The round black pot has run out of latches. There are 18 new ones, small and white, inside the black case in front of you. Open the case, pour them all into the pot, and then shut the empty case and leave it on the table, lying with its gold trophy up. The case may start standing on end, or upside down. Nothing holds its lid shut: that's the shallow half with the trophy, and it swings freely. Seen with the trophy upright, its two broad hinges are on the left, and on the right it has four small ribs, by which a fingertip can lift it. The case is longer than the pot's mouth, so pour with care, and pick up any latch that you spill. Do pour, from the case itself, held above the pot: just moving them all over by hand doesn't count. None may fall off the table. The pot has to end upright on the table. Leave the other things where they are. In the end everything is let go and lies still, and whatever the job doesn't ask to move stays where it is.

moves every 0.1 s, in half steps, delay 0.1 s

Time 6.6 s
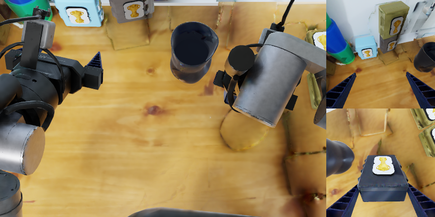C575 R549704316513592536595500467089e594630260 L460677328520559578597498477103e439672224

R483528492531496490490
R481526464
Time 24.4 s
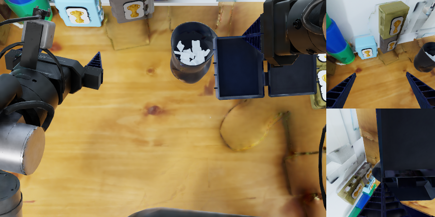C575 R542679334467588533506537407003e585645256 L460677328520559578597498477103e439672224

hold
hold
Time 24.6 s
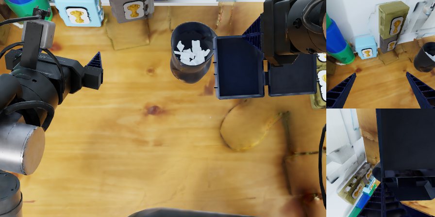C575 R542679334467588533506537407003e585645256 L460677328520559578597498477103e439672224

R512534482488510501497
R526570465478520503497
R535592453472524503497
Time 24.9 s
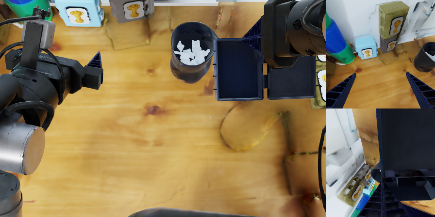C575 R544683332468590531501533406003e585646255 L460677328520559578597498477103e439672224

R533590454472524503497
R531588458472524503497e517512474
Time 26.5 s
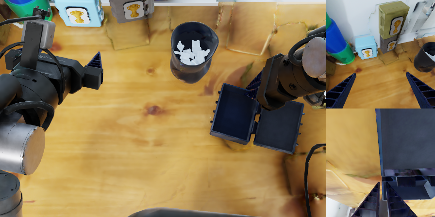C575 R552726321470595509471500404014e582652250 L460677328520559578597498477103e439672224

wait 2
R509472495502498498505
R519442490503498496505
R527450473514492482511
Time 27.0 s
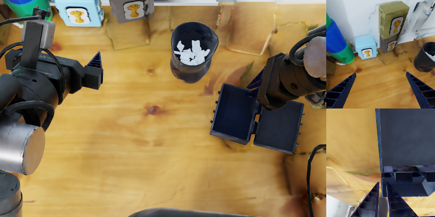C575 R553722320471595509472501404017e584652249 L460677328520559578597498477103e439672224

R525470457522486469508
R519486439528482462513
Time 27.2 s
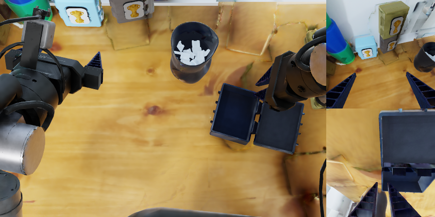C575 R556717318478597515475509404024e588654244 L460677328520559578597498477103e439672224

R517486440531480460509
R516488434529478458513
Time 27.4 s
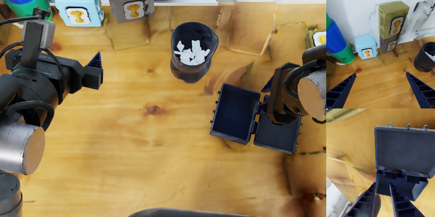C575 R559715313491597524483523404032e591657236 L460677328520559578597498477103e439672224

R514488434529478460509
R514488434529480460513
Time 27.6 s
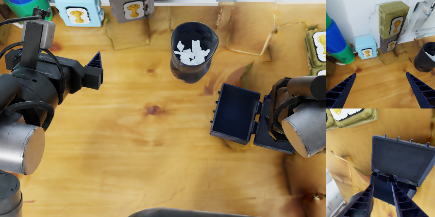C575 R561714307504594535494535406040e594658227 L460677328520559578597498477103e439672224

R514490434529480460509
R508494437528480462514
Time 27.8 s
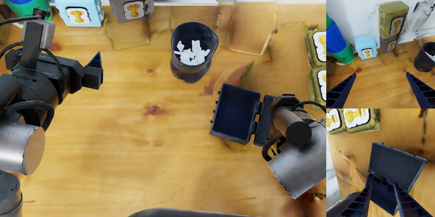C575 R564712301516587546507546411048e597659219 L460677328520559578597498477103e439672224

R507500439526480463510
R500514448524482465513
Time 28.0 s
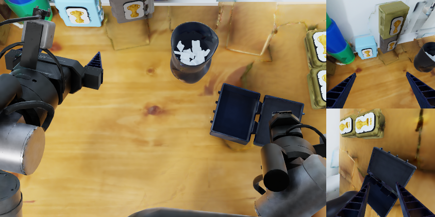C575 R566711296525578557520553418056e598659212 L460677328520559578597498477103e439672224

R496526454522484467509
R495538460520484467513
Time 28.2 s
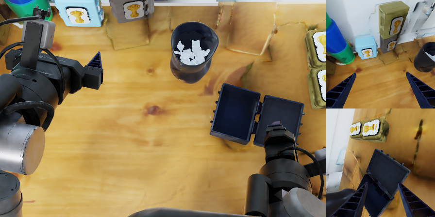C575 R566711292531568566532558425064e598659205 L460677328520559578597498477103e439672224

R494542465520484467509
R495532474510492481505e480508468
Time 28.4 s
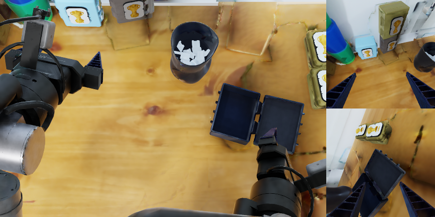C575 R566714289535558574543560433072e597660201 L460677328520559578597498477103e439672224

R496520484e488504483
hold
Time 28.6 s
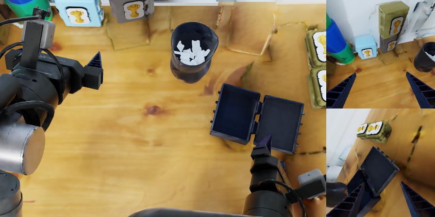C575 R565717287536555576547559435075e595660198 L460677328520559578597498477103e439672224

hold
hold
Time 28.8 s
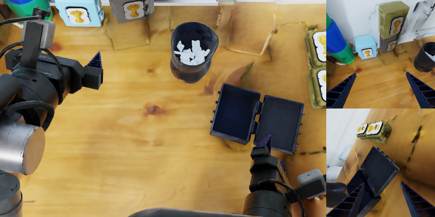C575 R565717287536555576547559435075e595661198 L460677328520559578597498477103e439672224

hold
R511518521498498498500
R521536542496494497500
R528536549497494494500
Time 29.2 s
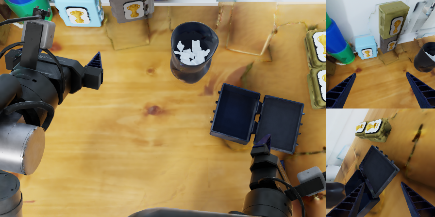C575 R566720289535556575548558434075e595661200 L460677328520559578597498477103e439672224

R515510526494486485500
R501488506489478475500
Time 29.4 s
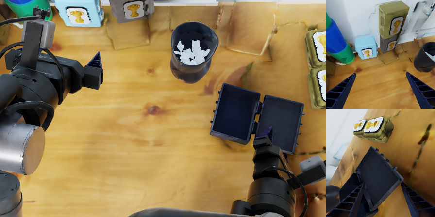C575 R568723293535556576552555435075e596660203 L460677328520559578597498477103e439672224

R492472497487474473493
R491464495487474473493
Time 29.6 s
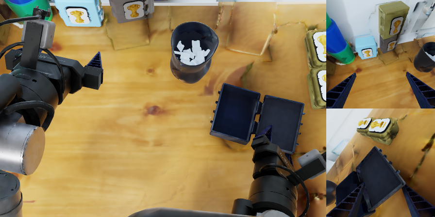C575 R568721293534556576563547438074e598659205 L460677328520559578597498477103e439672224

R486456498489474473487
R480456500487474475490
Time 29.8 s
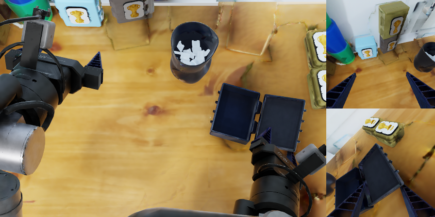C575 R568718293532556576573536442067e600658207 L460677328520559578597498477103e439672224

R472456503487474475488
R468456506489474473493e493504527
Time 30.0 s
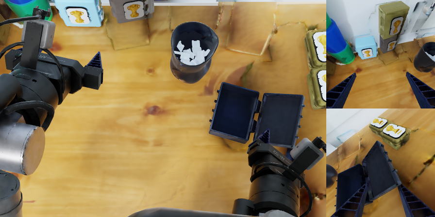C575 R566713293530557576581526448059e601657210 L460677328520559578597498477103e439672224

R457464507487474475494e479514529
R451470508487474475500
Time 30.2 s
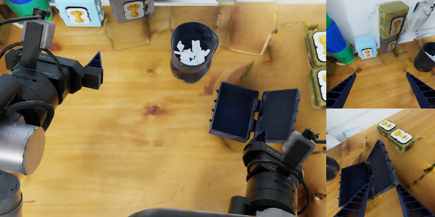C575 R562709293529558576588514455054e600658213 L460677328520559578597498477103e439672224

R445480511487474475500
R441490511487474475500
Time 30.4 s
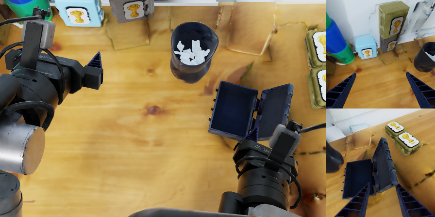C575 R557707294528559576593504463052e597659217 L460677328520559578597498477103e439672224

R443504511487474475500e451524528
R447516511487474473500e452524516
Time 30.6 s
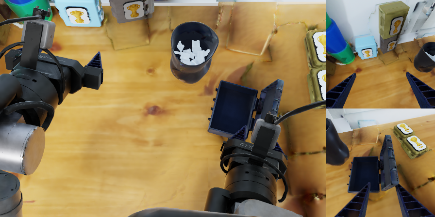C575 R551706295526560575596493473052e593661221 L460677328520559578597498477103e439672224

R458526505487476473510
R464528504487474473510
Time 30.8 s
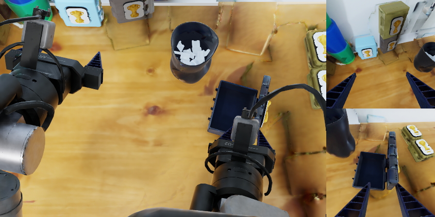C575 R546708296524562575597483483053e588664223 L460677328520559578597498477103e439672224

R496522515487474473518
R522512528487474473513e514490514
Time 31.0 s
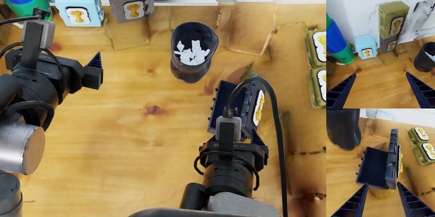C575 R543711297523563574596473493063e586664225 L460677328520559578597498477103e439672224

R521500524486474471520e509492511
R503498508487476473514
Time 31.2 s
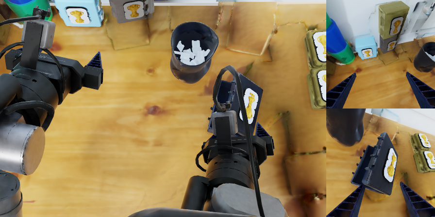C575 R545712299522565573593463505075e587663227 L460677328520559578597498477103e439672224

R498486484494486485521
R500478468500496496515
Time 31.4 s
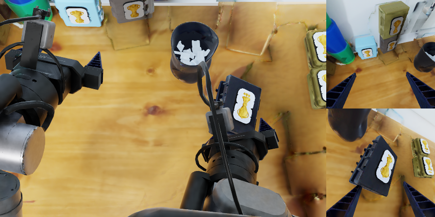C575 R545711299522566572589456513087e587662228 L460677328520559578597498477103e439672224

R508458483506500497510e501508474
R511442509510500497500e497508478
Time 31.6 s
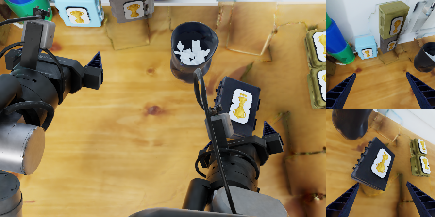C575 R545708297523565573588454514098e588662227 L460677328520559578597498477103e439672224

R510434519512502499500
R513432521514500496500
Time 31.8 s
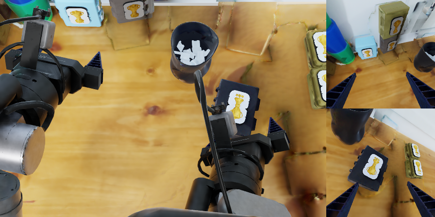C575 R547702298523562575587453512100e587663226 L460677328520559578597498477103e439672224

R506458515510500499500
R505486505e494506487
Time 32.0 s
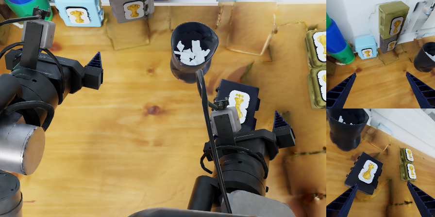C575 R547696300524558578587452510100e588663226 L460677328520559578597498477103e439672224

Re492508485
hold
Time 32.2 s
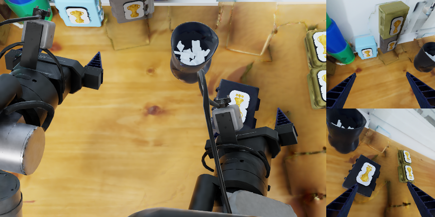C575 R548695300524557578587451509100e588663226 L460677328520559578597498477103e439672224

hold
hold
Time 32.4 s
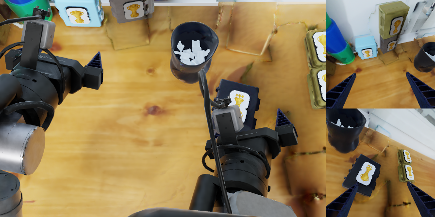C575 R548695300524557578587451509100e587663225 L460677328520559578597498477103e439672224

hold
hold
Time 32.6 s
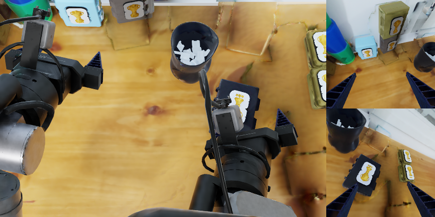C575 R548695300524557578587451509100e587663225 L460677328520559578597498477103e439672224

hold
hold
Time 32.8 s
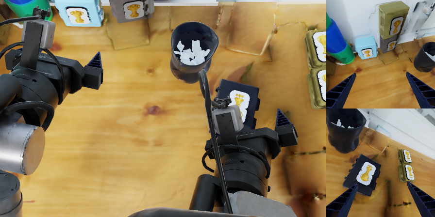C575 R548695300524557578587451509100e587663225 L460677328520559578597498477103e439672224

hold
hold
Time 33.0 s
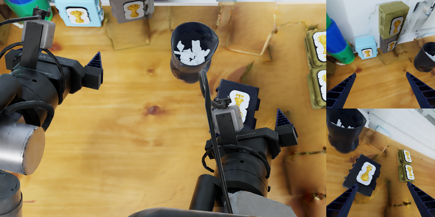C575 R548695300524557578587451509100e587663225 L460677328520559578597498477103e439672224

hold
hold
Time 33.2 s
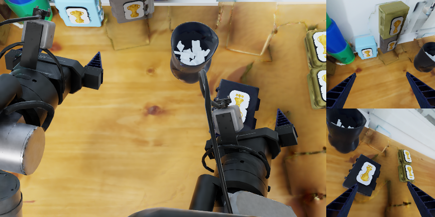C575 R548695300524557578587451509100e587663225 L460677328520559578597498477103e439672224

hold
hold
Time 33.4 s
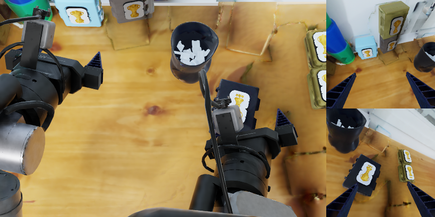C575 R548695300524557578587451509100e587663225 L460677328520559578597498477103e439672224

done
